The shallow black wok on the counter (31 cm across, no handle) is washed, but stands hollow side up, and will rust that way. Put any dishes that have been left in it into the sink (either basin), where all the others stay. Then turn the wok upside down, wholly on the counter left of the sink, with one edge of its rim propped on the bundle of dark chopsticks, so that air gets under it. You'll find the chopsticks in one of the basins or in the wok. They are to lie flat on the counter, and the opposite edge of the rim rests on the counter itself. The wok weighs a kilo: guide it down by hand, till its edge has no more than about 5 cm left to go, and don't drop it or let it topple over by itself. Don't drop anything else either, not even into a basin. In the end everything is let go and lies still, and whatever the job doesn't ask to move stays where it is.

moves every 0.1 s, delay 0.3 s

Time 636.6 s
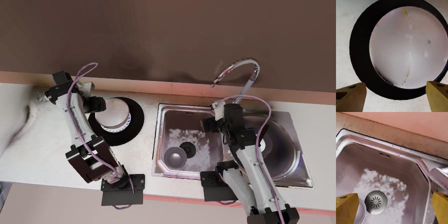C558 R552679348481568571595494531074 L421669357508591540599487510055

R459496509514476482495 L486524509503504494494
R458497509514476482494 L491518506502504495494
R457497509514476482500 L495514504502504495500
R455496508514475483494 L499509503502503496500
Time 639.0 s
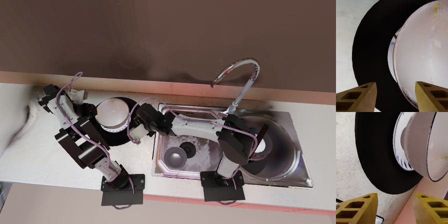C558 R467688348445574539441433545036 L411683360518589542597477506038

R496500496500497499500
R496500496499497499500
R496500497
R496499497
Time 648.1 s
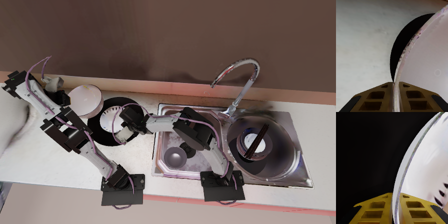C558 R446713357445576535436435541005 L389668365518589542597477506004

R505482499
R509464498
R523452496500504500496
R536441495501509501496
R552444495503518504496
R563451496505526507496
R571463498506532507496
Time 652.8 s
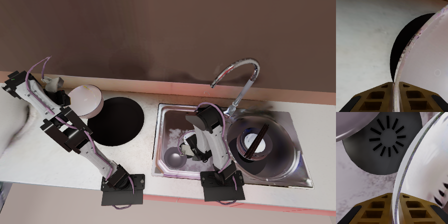C558 R548757339505591541509458590005 L389668365518589541597477506004

R499499501
hold
hold
hold
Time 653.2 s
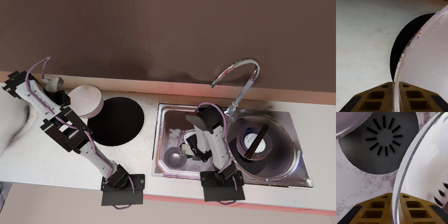C558 R548756339505590542510457590005 L389668365518589541597477506004

R501501498
R501501498
R501501498
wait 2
R500504499
R500508498
R500514495499499500514
R499518493500499500505
R497518493500499501507
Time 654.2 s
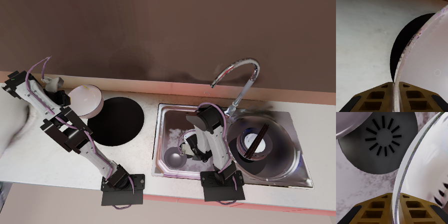C558 R548756339505590543510457590005 L389668365518589541597477506004

R496518494
R496512497500500502511
R496508498500500502509
R497504497499500501505
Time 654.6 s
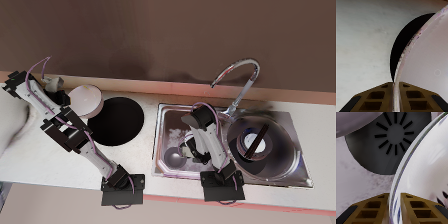C558 R548762338506590543509457590015 L389668365518589541597477506004

R499505495
R500506494497499500500
R501506494497499500500
R500502492497499500500
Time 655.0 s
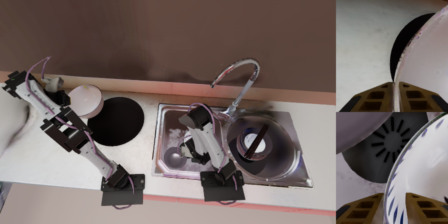C558 R547762339504589545511455588021 L389668365518589541597477506004

R499498491
R498485487497499500505
R499474482497500500505
R500450487498500500505
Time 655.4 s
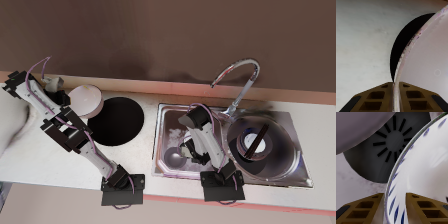C558 R547763338504589545510455589021 L389668365518589541597477506004

R503436491497501498500
R508427493495502496505
R515431486490501492500
R524439475483501488505
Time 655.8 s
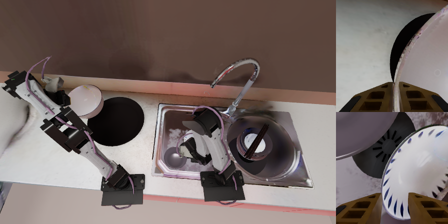C558 R541742340496585552513448585028 L389668365518589541597477506004

R527438471481500486500
R534440473482503489500
R539446475483505493500
R542474472482512499500
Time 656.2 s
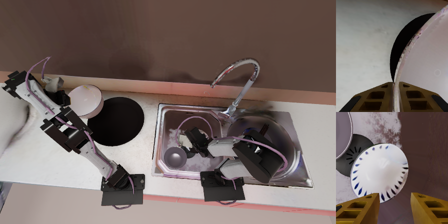C558 R540721343496584554515447583033 L389668365518589541597477506004

R534491472482517505500
R526498476485520511505
R520495484489523516505
R520492490493526519500 L523505497500499501496
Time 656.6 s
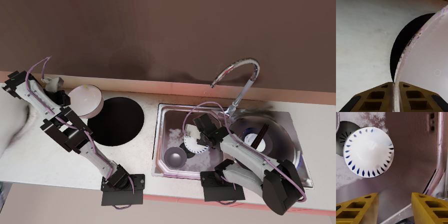C558 R551705342504588548527453584033 L389668365518589541597477506004

R519492493495526521500 L546510495499497501496
R519493494496526522500 L566510493499495502496
R518493495497526522500 L570501498502494505496
R516493497498525522500 L562498501505492507496
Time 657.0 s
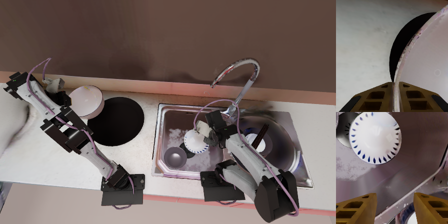C558 R562705339504592538560467573038 L398674363521590538596474508004

R515493498499525522500 L556503502505489507496
R515495499499525522500 L553508501503488506496
R515495500499525522500 L554509502503488506496
R524497502502525519506 L553507502504487506496
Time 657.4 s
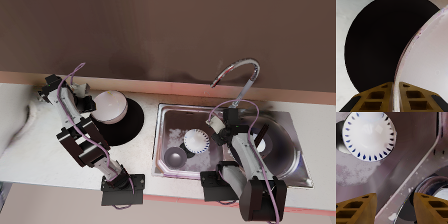C558 R572704339500593536585481549038 L425676360518591537597477510004

R533497504504526515506 L553505502505486506496
R544500507507528509505 L553504502506485505496
R551499512510528504500 L553503502506484505496
R558501515511529501500 L553503503507483505496
